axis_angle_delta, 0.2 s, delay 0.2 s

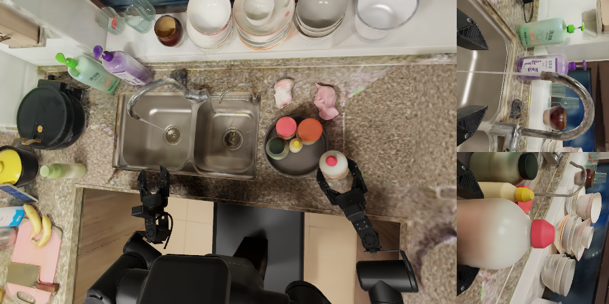R 345 -313 163, 83 40 -38, 49 -85 18, 78. L 282 337 155, 93 30 -23, 30 -95 -5, 75. Camera 319 -170 1019, 5 24 -97, 7 -97 -23

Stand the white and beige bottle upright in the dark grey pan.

right position: 2.6 4.6 -2.0; rotation: 0.78 -0.38 -0.50 17.3; gripper: 3.7
left position: -1.6 9.3 1.0; rotation: 0.03 -0.10 0.99 13.3; gripper: 7.4
